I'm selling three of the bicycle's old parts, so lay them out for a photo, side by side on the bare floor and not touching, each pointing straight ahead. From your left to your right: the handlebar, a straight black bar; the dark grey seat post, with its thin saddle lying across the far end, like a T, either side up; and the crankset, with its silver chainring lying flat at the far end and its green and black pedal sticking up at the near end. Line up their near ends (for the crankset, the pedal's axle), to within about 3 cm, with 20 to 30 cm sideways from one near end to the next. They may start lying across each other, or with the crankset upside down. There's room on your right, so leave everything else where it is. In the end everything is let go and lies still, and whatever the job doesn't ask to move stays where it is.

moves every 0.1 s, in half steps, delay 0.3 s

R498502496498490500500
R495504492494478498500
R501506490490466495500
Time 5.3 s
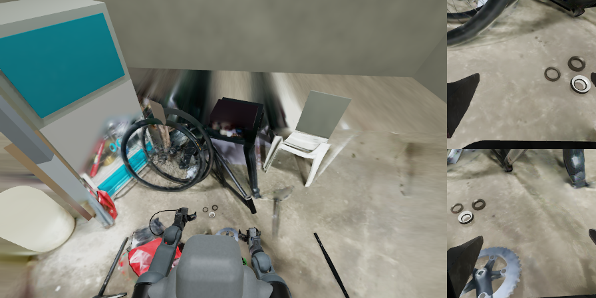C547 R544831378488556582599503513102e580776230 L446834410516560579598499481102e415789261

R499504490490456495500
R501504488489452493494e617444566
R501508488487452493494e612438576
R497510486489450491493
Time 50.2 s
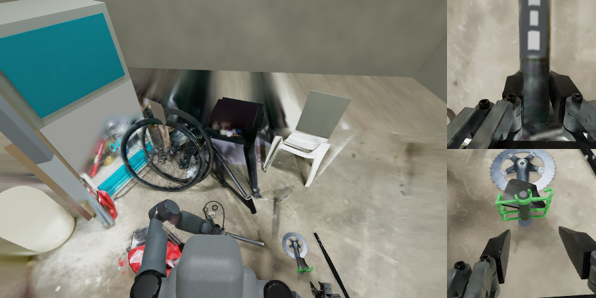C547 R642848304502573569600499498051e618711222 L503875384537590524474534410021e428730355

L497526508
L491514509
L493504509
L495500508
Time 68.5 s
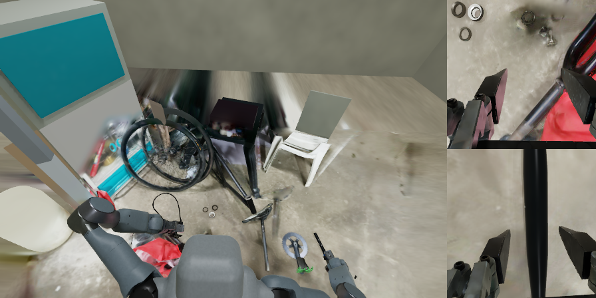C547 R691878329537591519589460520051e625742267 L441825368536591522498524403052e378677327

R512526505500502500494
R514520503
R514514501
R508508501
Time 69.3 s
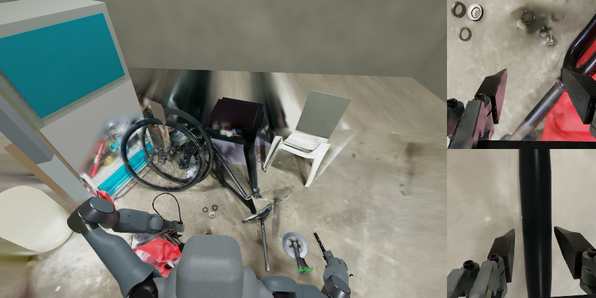C547 R696887330537591518589459519042e618754276 L441825368536591522498524403052e378677327

R508506499
R506504500500502500466
R502500500500502500466
R498500500500500500472
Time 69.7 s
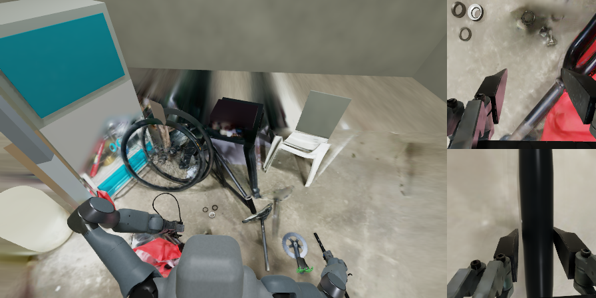C547 R697889331538591519589459520034e616757279 L441825368536591522498524403052e378677327

R498500500500500500472
R500502500500500500472
hold
hold
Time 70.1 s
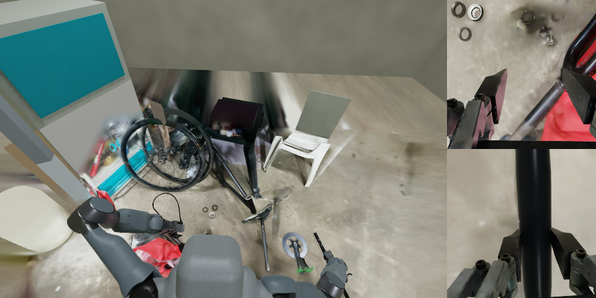C547 R697889331538591518589459519029e615757280 L441825368536591522498524403052e378677327

hold
hold
R492482497
R483464493
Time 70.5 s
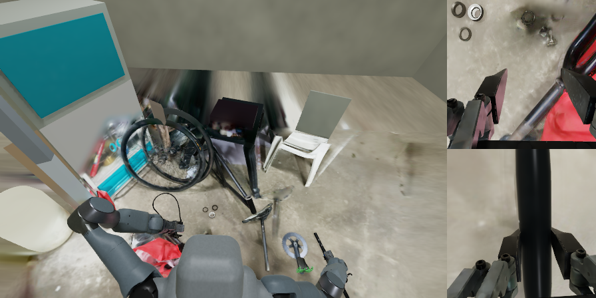C547 R697889331538591518589459519029e615757280 L441825368536591522498524403052e378677327

R483450493
R482450495
R484472499
R494488502
R502496504
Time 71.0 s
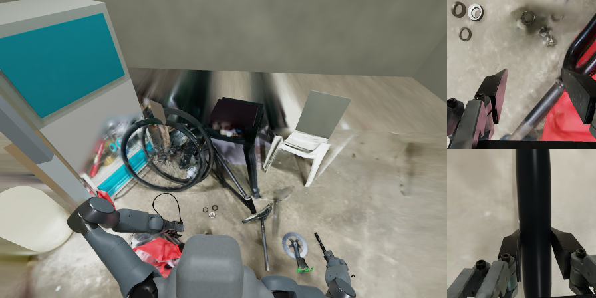C547 R695883329538591518589459518029e621750272 L441825368536591522498524403052e378677327

R508494501
R508494501
R508494501
R508494501
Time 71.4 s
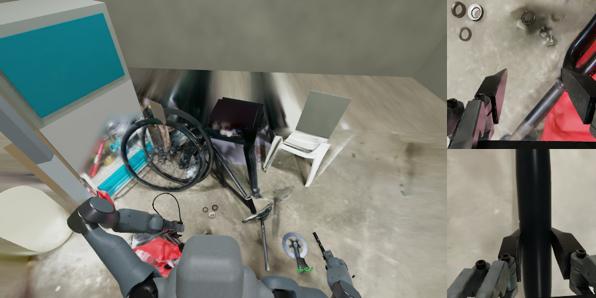C547 R692881329537591518589460519029e623746269 L441825368536591522498524403052e378677327

R506496502
R504496502
hold
hold
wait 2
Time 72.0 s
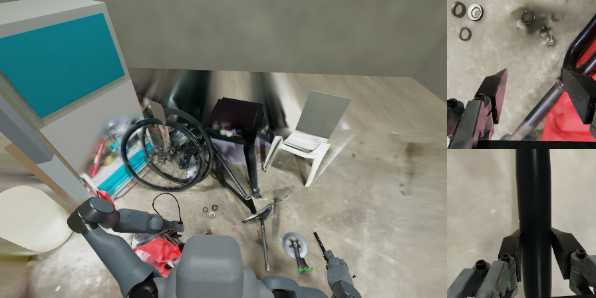C547 R693880329538591518589459519029e623746269 L441825368536591522498524403052e378677327

R492476507
R487450511
R480414522
R470394524500500502490
R450388530500500504490
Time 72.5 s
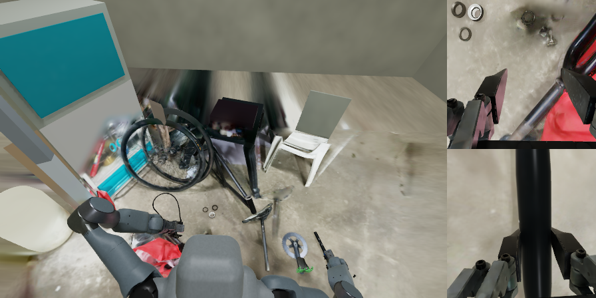C547 R693877330538591518589459518029e625742268 L441825368536591522498524403052e378677327

R436392531498500504490
R404420527496498506490
R386438526498500506490
R365472520498500506490
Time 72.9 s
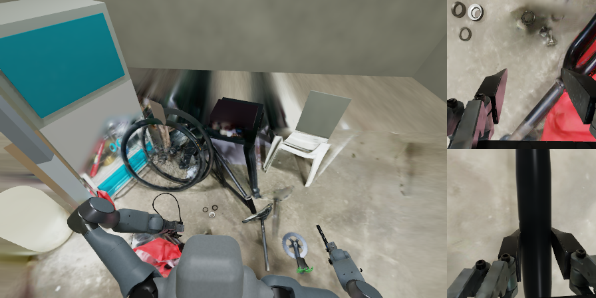C547 R688855334538591517590459516029e631722265 L441825368536591522498524403052e378677327

R361490516498500506490
R355504515499500508490
R359502518498500506490
R357504524500502506490
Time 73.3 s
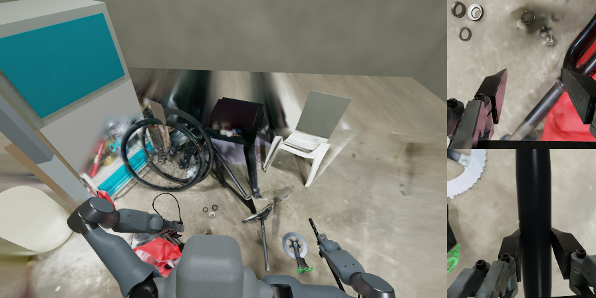C547 R667844339536592516591462514029e633708267 L441825368536591522498524403052e378677327

R355506523501502508490
R359508520500502506490
R361510522498502504490
R354514527498500506490
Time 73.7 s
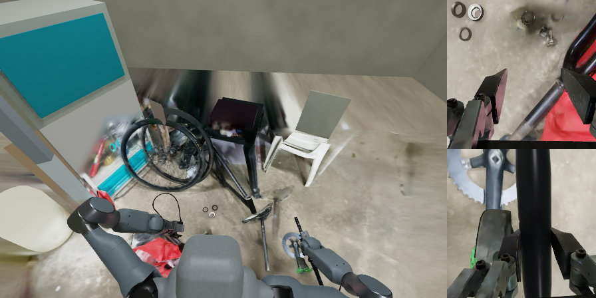C547 R641844342534593515593465512029e632713267 L441825368536591522498524403052e378677327

R356514529500500506490
R363518522500502506490
R363522518500502506490
R363524522500502506490
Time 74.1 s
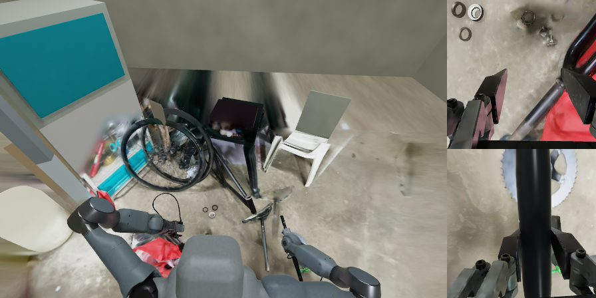C547 R618846345532594513594467510029e632719274 L441825368536591522498524403052e378677327

R365528520500502506490e461570569
R367532520500502506490e453564576
R373530519498502504490
R371532519498502504490
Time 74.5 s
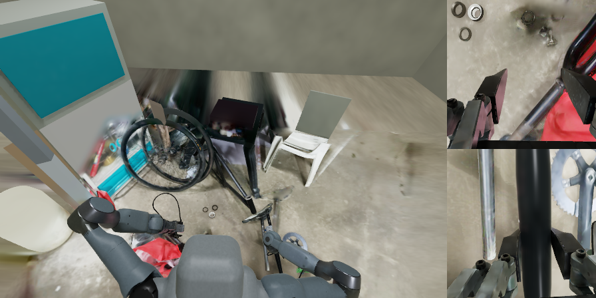C547 R593850349530595512595469507029e627735284 L441825368536591522498524403052e378677327

R371534519500502506490
R375536525500504506490e425552576
R380540531498504504490e418542584
R392542554500502502490
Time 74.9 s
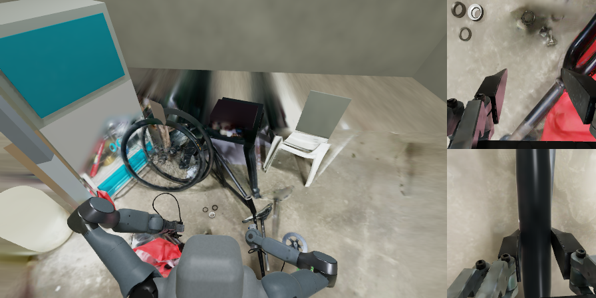C547 R563857354527596512596473505029e614751299 L441825368536591522498524403052e378677327

R401548567500504502490
R425552578500504502490
R442552584500504504490e419504570
R464546587e429490567
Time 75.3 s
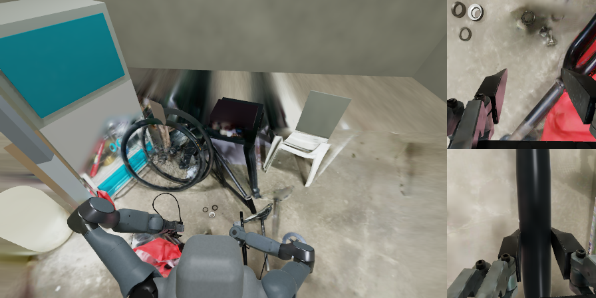C547 R540865362524597511597476502029e598760314 L441825368536591522498524403052e378677327

R472540584502504500490
R480546562
R485554545
R494554525e451502522
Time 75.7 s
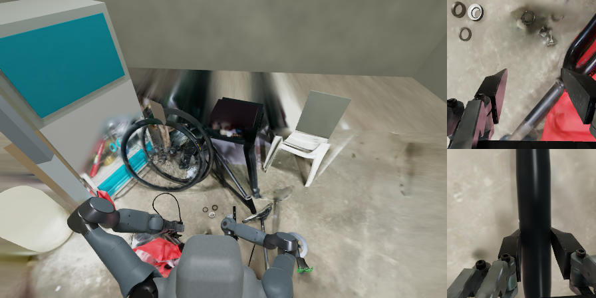C547 R529873375521597510598479500029e583763324 L441825368536591522498524403052e378677327

R497548510e461500517
R504536504
R502528502
R498516498
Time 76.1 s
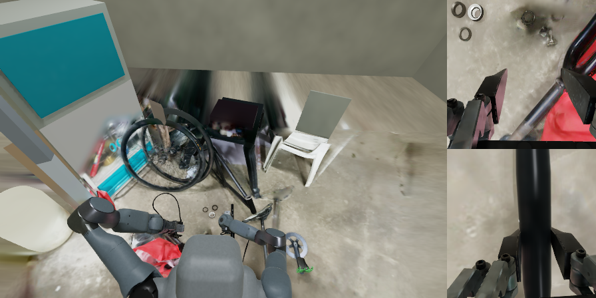C547 R525884385521597510598479499029e571764330 L441825368536591522498524403052e378677327

R496508494
R494504498
R494502498
R494502496
